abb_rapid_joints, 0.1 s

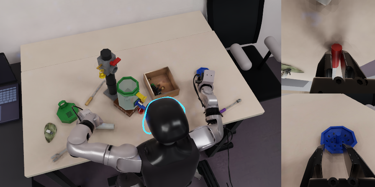R joints -23 -35 -15 11 41 35 -14, 370 -361 48, 85 -36 -38, -41 -91 -4, 28. L joints -76 76 -90 -4 -9 60 -68, 230 301 12, -15 32 -94, -91 -42 1, 15. Camera -237 159 1067, 50 -15 -85, -29 -96 0
T_ROB_R: MoveAbsJ [-23.1,-35.4,-15.1,10.9,41.1,34.8,-13.5], vmax, fine, tool0;
T_ROB_R: g_MoveTo 28.3;
T_ROB_L: MoveAbsJ [-76.0,75.7,-90.0,-4.1,-9.3,59.6,-67.9], vmax, fine, tool0;
T_ROB_L: g_MoveTo 14.9;

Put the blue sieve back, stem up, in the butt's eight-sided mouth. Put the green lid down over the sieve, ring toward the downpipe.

T_ROB_R: MoveAbsJ [-23.1,-36.1,-15.1,10.9,40.5,34.5,-13.7], vmax, fine, tool0;
T_ROB_R: g_MoveTo 29.4;
T_ROB_L: MoveAbsJ [-76.1,75.6,-89.7,-2.9,-9.5,59.1,-67.9], vmax, fine, tool0;
T_ROB_L: g_MoveTo 34.2;
